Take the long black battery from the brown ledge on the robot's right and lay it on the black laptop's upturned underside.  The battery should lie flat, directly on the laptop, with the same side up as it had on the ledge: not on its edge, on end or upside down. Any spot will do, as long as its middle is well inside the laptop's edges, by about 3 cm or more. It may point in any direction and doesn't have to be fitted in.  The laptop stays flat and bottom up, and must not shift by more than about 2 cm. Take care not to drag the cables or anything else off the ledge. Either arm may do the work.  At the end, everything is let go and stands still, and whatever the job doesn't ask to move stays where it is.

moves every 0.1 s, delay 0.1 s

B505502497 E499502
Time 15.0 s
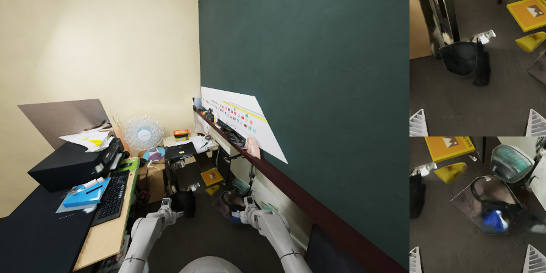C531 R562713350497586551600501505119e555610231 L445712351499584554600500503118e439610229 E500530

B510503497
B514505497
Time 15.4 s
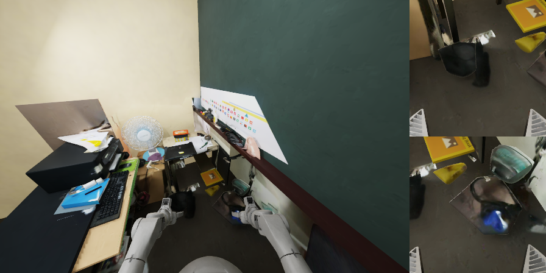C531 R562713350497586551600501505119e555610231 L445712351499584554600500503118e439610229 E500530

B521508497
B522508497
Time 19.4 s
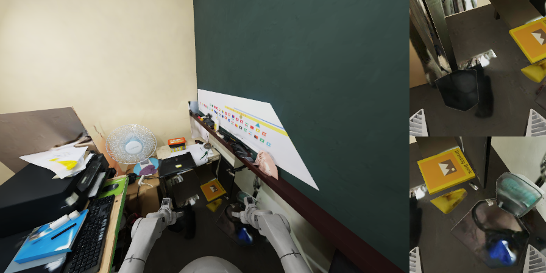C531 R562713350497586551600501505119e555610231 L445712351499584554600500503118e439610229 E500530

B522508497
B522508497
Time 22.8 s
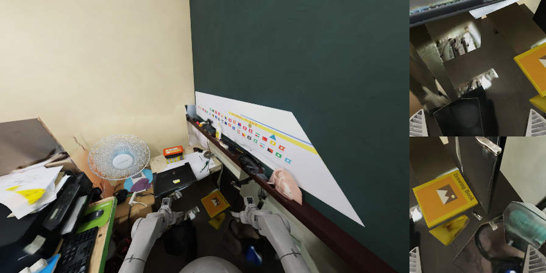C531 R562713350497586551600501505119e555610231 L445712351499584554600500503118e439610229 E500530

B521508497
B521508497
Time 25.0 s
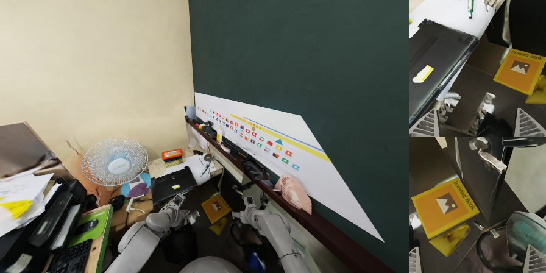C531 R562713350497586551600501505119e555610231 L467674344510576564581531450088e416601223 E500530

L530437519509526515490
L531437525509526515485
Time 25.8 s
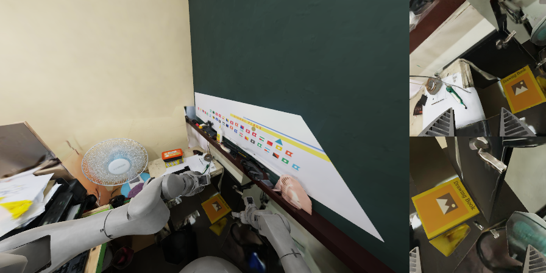C531 R562713350497586551600501505119e555610231 L499633357532572562511562423051e401576277 E500530

L542439548512526513500e511455546
L547447541511527514500e515459539
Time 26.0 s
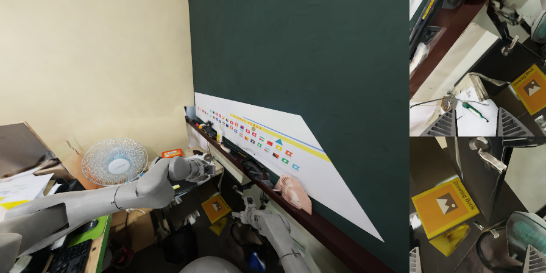C531 R562713350497586551600501505119e555610231 L507622366536571561491568427049e403566289 E500530

L550452538511528514500
L553456537510528514500
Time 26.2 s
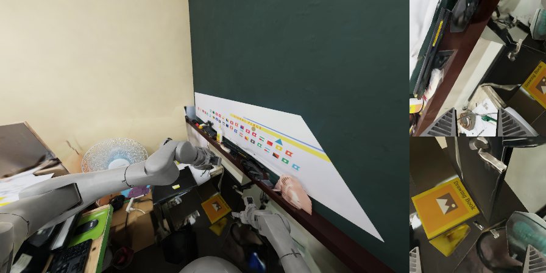C531 R562713350497586551600501505119e555610231 L516613373540571558471570435048e406559296 E500530

L553458536510528514500
L546466528508524512500
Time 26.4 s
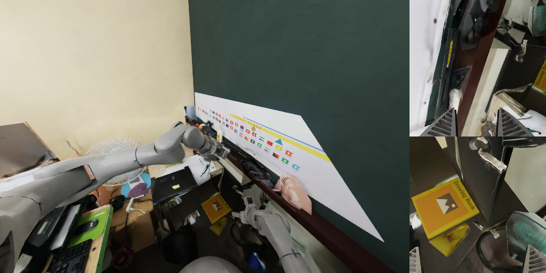C531 R562713350497586551600501505119e555610231 L526606379544572554452570447048e410551303 E500530

L538474522507520510500e527459523
L521486511504511506500e516473513
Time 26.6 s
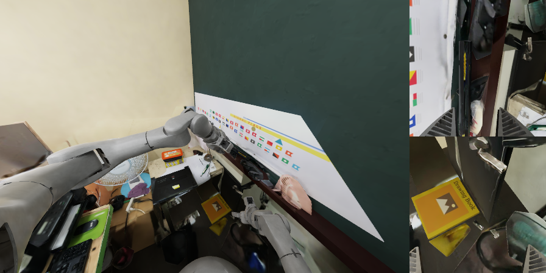C531 R562713350497586551600501505119e555610231 L535601384547573550439568459048e416544308 E500530

L508488508503503501500
L502496502
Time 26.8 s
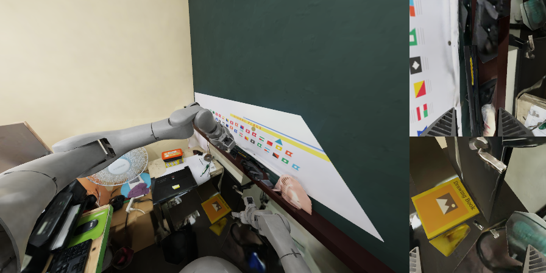C531 R562713350497586551600501505119e555610231 L538599386548573549434566464048e418539311 E500530

L500499502
hold
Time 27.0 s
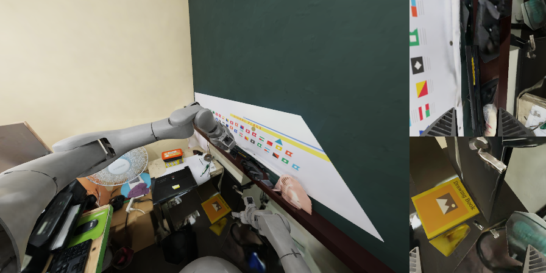C531 R562713350497586551600501505119e555610231 L538598386548573549435567465048e418539311 E500530

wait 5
L509508503498499503500
L518516507497498506500
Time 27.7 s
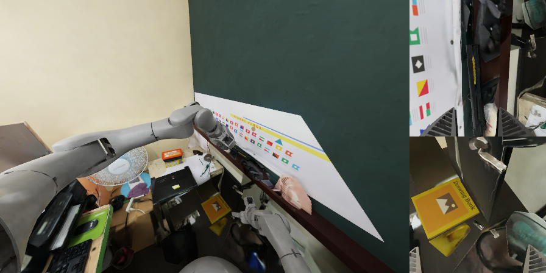C531 R562713350497586551600501505119e555610231 L539599387547573549434566464048e420539311 E500530

L531523510497496508500
L538526513496495509500
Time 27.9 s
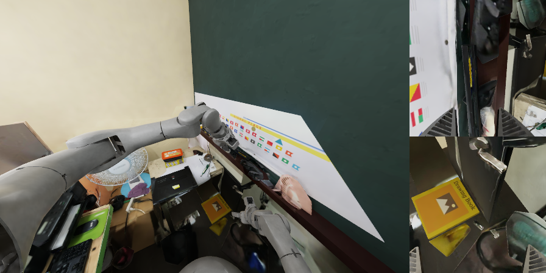C531 R562713350497586551600501505119e555610231 L542603389542577548432562461048e427538314 E500530

L543528512495496510500e578478512
L543527512496496511500e584475504
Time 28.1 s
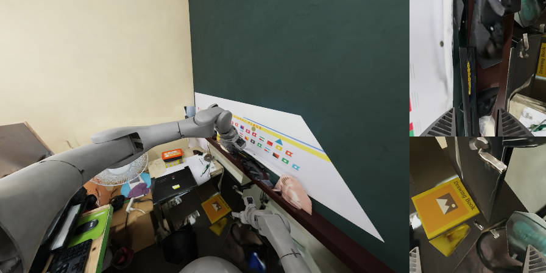C531 R562713350497586551600501505119e555610231 L549610391535581546429556456048e441536318 E500530

L536515513498496508500
L530511506498498506500
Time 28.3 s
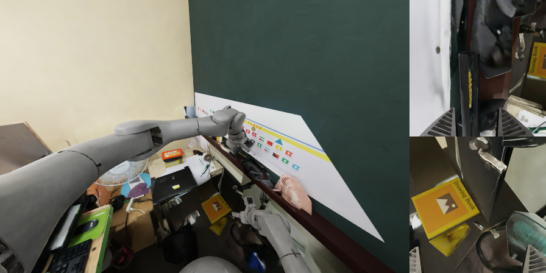C531 R562713350497586551600501505119e555610231 L556616395528585545427549452048e456532319 E500530

L516508501498499503500
L507503498
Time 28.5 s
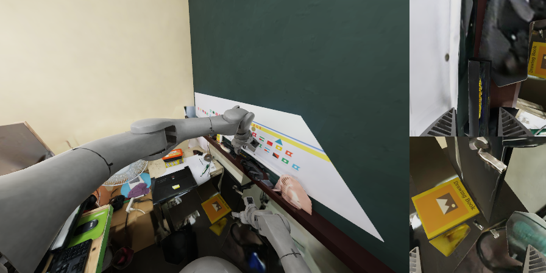C531 R562713350497586551600501505119e555610231 L561618396524586545427546450048e465531317 E500530

hold
hold
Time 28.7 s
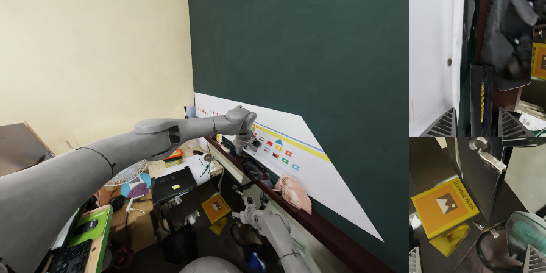C531 R562713350497586551600501505119e555610231 L562618396524586544426546450048e467531317 E500530

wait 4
L500506504
L502512509
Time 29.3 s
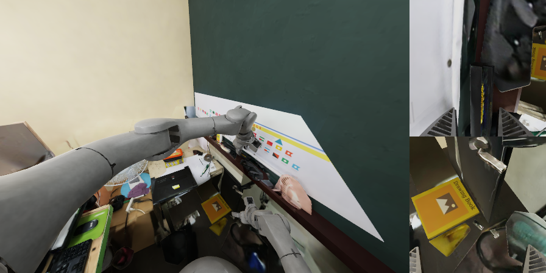C531 R562713350497586551600501505119e555610231 L562618396524587544426546450048e468531317 E500530

L503517509500501500500
L503518505
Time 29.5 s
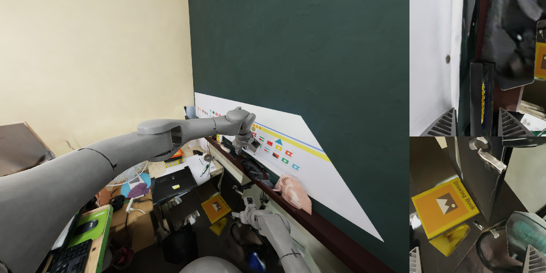C531 R562713350497586551600501505119e555610231 L562621399524587544426546450048e469532316 E500530

L501518502
L501517500e506502498
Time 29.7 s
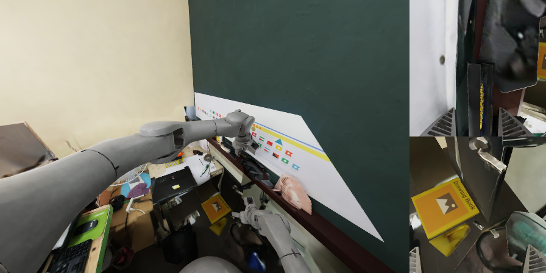C531 R562713350497586551600501505119e555610231 L562624399524587544426546451048e471533316 E500530

L500513500e505500498
L500506503
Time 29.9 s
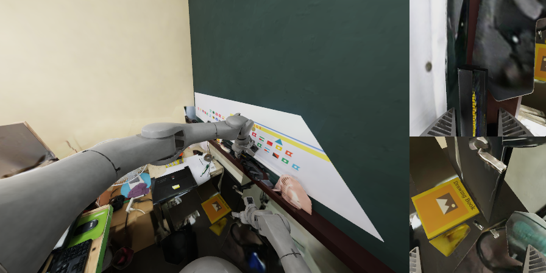C531 R562713350497586551600501505119e555610231 L562628399524587543426545451048e472533316 E500530

L500504502
L501505500
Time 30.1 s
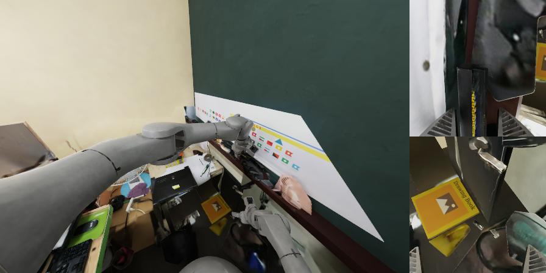C531 R562713350497586551600501505119e555610231 L562629399524587544426545451048e472533316 E500530

L501503500
L500502501
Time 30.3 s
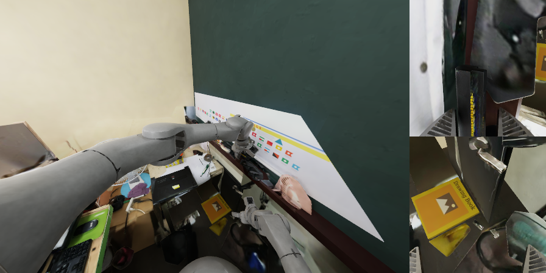C531 R562713350497586551600501505119e555610231 L563629399524587544426545451048e472534315 E500530

hold
hold
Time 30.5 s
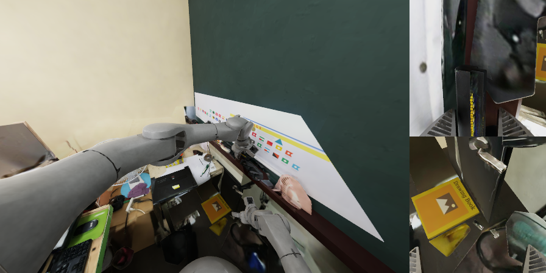C531 R562713350497586551600501505119e555610231 L563630399524587544426546451048e473534315 E500530

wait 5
L500500500500500500491
L500500500500500500491
L499500500500500501481
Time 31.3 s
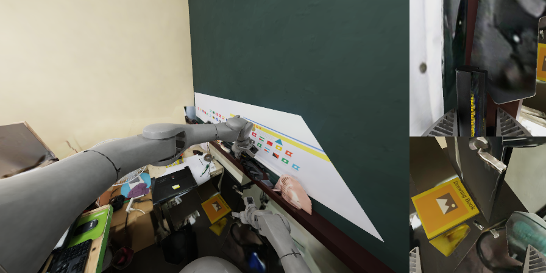C531 R562713350497586551600501505119e555610231 L563630399524587544426546451042e473534315 E500530

L499500500500500501481
L501500500500500500481
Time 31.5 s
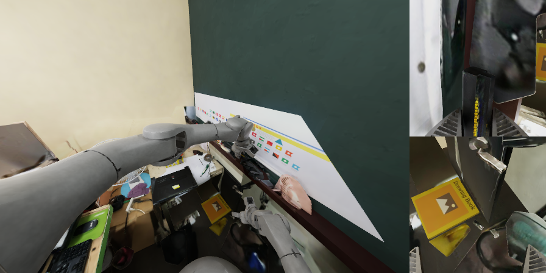C531 R562713350497586551600501505119e555610231 L562630399524587544426545451034e473534315 E500530

L500500500500500500491
L500500500500500500491
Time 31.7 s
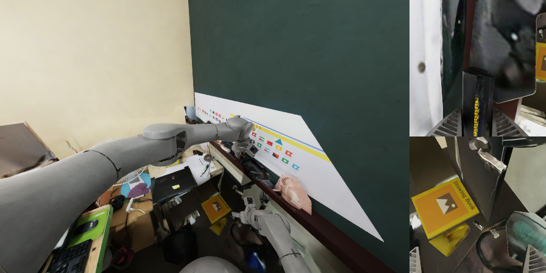C531 R562713350497586551600501505119e555610231 L562630399524587544426545451033e473534315 E500530

L500495499500500500491
L499490499
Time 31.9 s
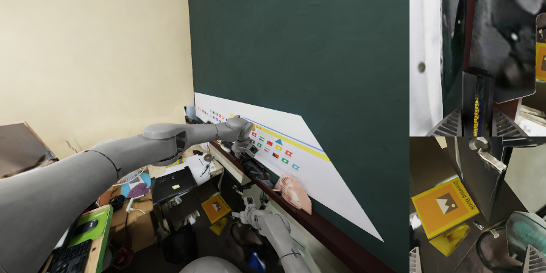C531 R562713350497586551600501505119e555610231 L562630399524587544426545451033e473534315 E500530

L494481498
L490475497
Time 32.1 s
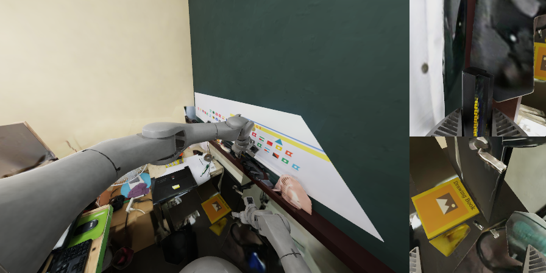C531 R562713350497586551600501505119e555610231 L562628399524587543425545451033e472533316 E500530

L480472492
L472472488
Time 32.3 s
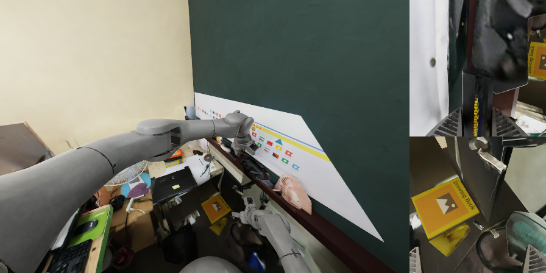C531 R562713350497586551600501505119e555610231 L560623397524587543425545451033e467531317 E500530

L467480487
L467487488e462482503
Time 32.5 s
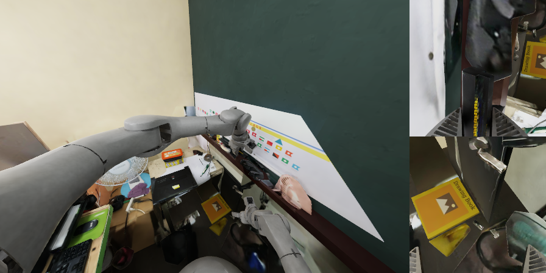C531 R562713350497586551600501505119e555610231 L555618394524587543425545451033e459528318 E500530

L479493494e478485501
L492491503
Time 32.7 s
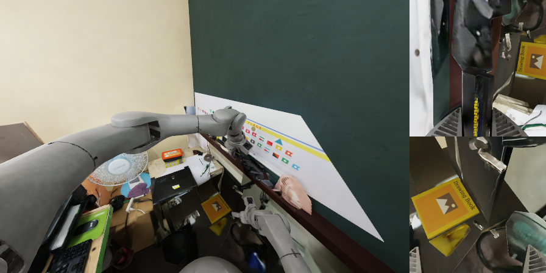C531 R562713350497586551600501505119e555610231 L549618390524587543425544451033e453526319 E500530

L500495503
L501497502
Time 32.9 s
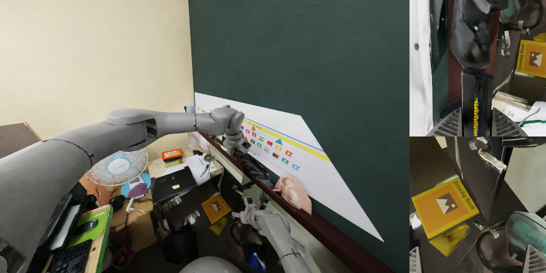C531 R562713350497586551600501505119e555610231 L548617391524587543425545451033e452525319 E500530

L501497502
L500498502
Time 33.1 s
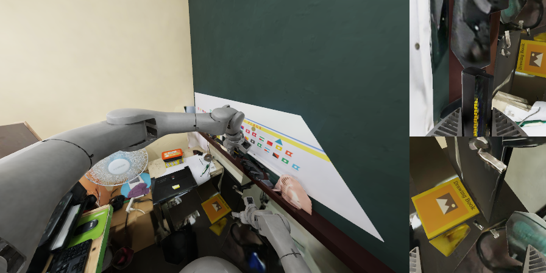C531 R562713350497586551600501505119e555610231 L548616391524587543426545451033e452525319 E500530

hold
hold
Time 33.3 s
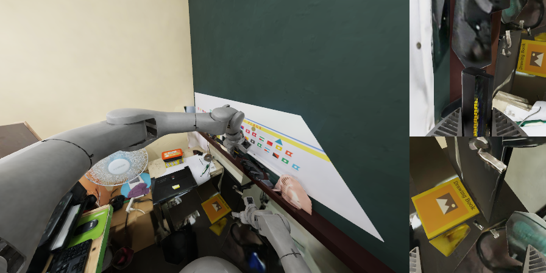C531 R562713350497586551600501505119e555610231 L548616391524587544426545451033e452525319 E500530

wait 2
L487501498501497500490
L473502496501494499490
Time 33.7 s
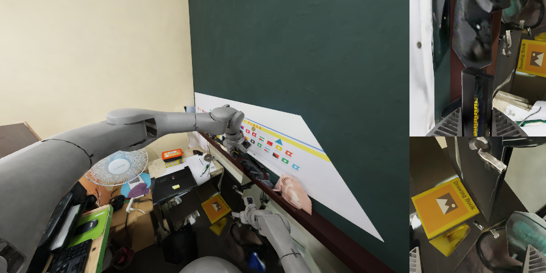C531 R562713350497586551600501505119e555610231 L548616391524587544426546450033e451525319 E500530

L453509495501489499490
L440514494501485500490e466499497
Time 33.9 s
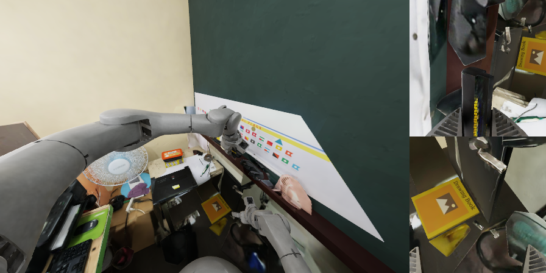C531 R562713350497586551600501505119e555610231 L542615391522586547429547447033e446525319 E500530

L436519494500484500490e469499496
L438516499502484499490
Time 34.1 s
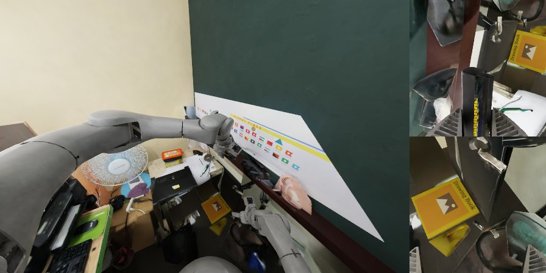C531 R562713350497586551600501505119e555610231 L530619389517585549435547440033e440526318 E500530

L439522501502483499490
L440528501501483499490
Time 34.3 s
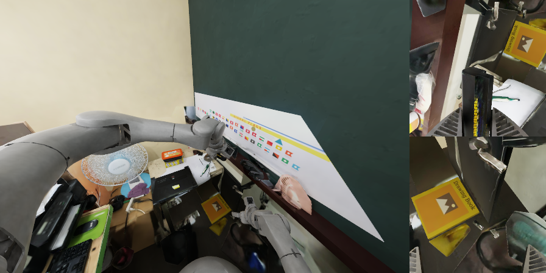C531 R562713350497586551600501505119e555610231 L518622389512584552443549435033e434527317 E500530

L443533502501483499490
L444536503501483499490
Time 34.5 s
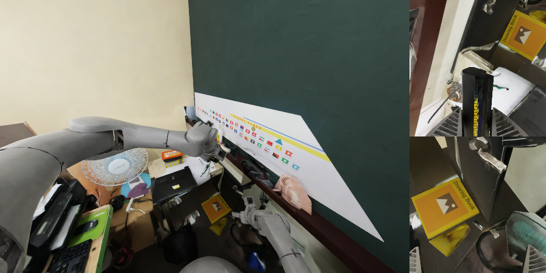C531 R562713350497586551600501505119e555610231 L506627390507583555451551429033e430530316 E500530

L446539503501483499490
L447541505501484499490
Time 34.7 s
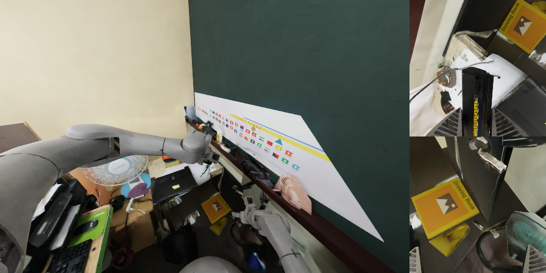C531 R562713350497586551600501505119e555610231 L496633392501582557460552425033e427535315 E500530

L449545506500484500490
L450546508500483500490
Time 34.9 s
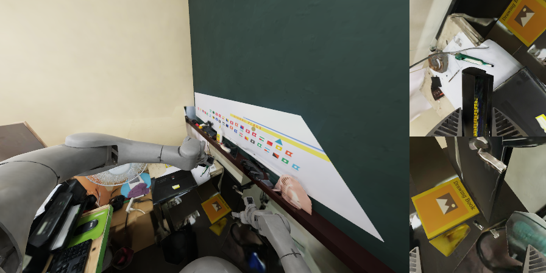C531 R562713350497586551600501505119e555610231 L486641393496582557469553421033e425541313 E500530

L452548508501483499490
L454550507500484499490
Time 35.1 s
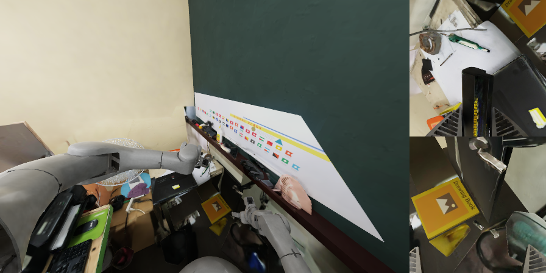C531 R562713350497586551600501505119e555610231 L477648396489581558479555419033e424547312 E500530

L455555506499484500490
L458555507500484500490
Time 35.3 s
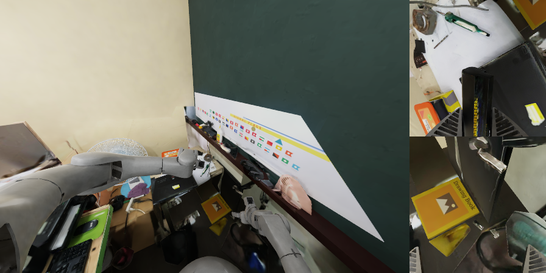C531 R562713350497586551600501505119e555610231 L467656399483580557489556418033e424554310 E500530

L471547503499488499490e511536488
L479539499498492499490
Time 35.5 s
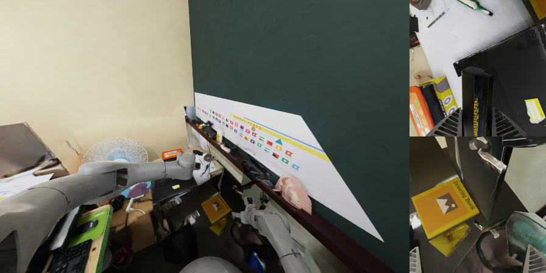C531 R562713350497586551600501505119e555610231 L459665402478579557498558418033e426561308 E500530

L491525496498496500490
L498512495
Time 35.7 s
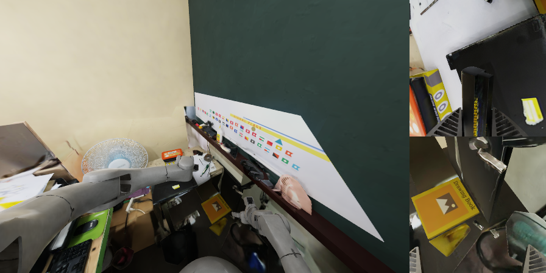C531 R562713350497586551600501505119e555610231 L455671403475580555502557418033e428565307 E500530

L502504497
L500503498
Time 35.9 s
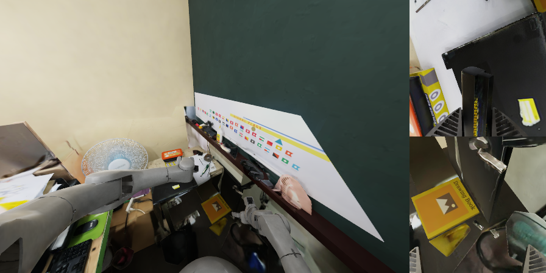C531 R562713350497586551600501505119e555610231 L455672402475580554502557418033e429566306 E500530

L500503498
L500503498
L501502498
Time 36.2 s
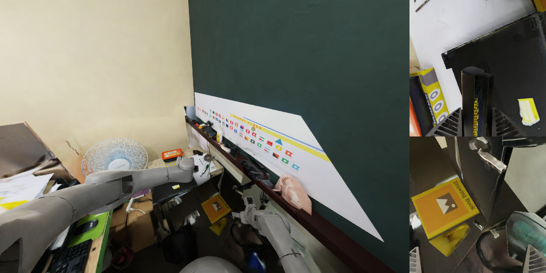C531 R562713350497586551600501505119e555610231 L455672402475580554502556418033e429566306 E500530

L501501498
L500501499
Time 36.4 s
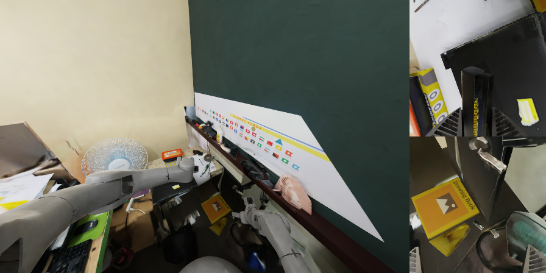C531 R562713350497586551600501505119e555610231 L455672402475580554503556417033e429567306 E500530

hold
L498515502
L495530505
L494541505
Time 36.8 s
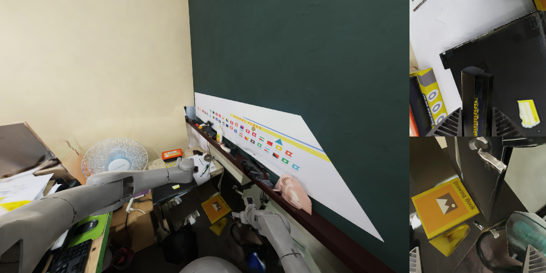C531 R562713350497586551600501505119e555610231 L454676403475580554503557418033e430568306 E500530

L495543504
L498536501
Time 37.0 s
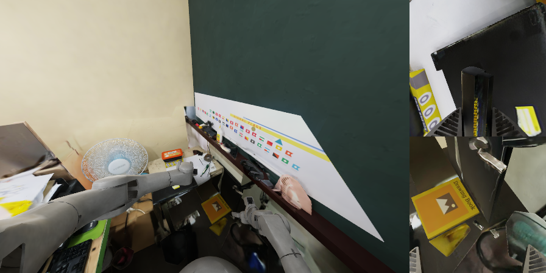C531 R562713350497586551600501505119e555610231 L452683405475580554503557418033e433571305 E500530

L500529499
L501519499
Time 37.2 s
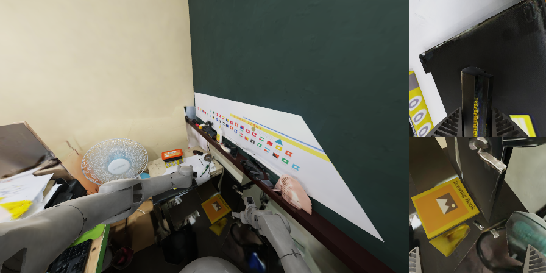C531 R562713350497586551600501505119e555610231 L452690405475580554502556417033e437574304 E500530

L501513499
L501508500
